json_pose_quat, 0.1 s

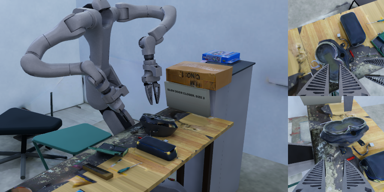R 229 -134 94, 35 41 -84, 81 -59 5, 56. L 340 -33 187, 18 -15 -97, -65 -76 0, 28. Camera 882 -1666 849, -33 88 -34, 94 35 0
{"right": {"position": [0.229, -0.134, 0.094], "rotation": [0.107, -0.852, -0.441, -0.261], "gripper": 0.056}, "left": {"position": [0.340, -0.033, 0.187], "rotation": [0.039, 0.931, -0.346, 0.111], "gripper": 0.028}}

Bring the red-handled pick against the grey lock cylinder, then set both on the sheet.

{"right": {"position": [0.233, -0.131, 0.088], "rotation": [0.104, -0.850, -0.446, -0.259]}, "left": {"position": [0.342, -0.049, 0.186], "rotation": [0.035, 0.936, -0.334, 0.106], "gripper": 0.027}}
